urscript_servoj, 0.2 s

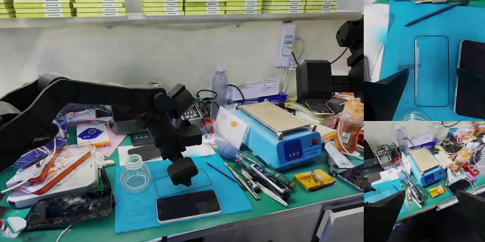R joints 0 70 75 -45 0 -1, 351 -309 293, 76 0 -65, 1 -100 2, 86. L joints -35 138 116 -50 10 28, 424 -22 38, 16 -31 -94, -90 -43 -1, 82. Camera -71 -80 453, 88 10 -46, 12 -99 0
servoj([0.0065, 1.2214, 1.3061, -0.7889, 0.0080, -0.0133]) # right
rq_move(1) # right
servoj([-0.6125, 2.4030, 2.0271, -0.8793, 0.1673, 0.4863]) # left
rq_move(13) # left

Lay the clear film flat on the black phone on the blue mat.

rq_move(0) # right
servoj([-0.6130, 2.4094, 1.9939, -0.8382, 0.1660, 0.4799]) # left
rq_move(10) # left
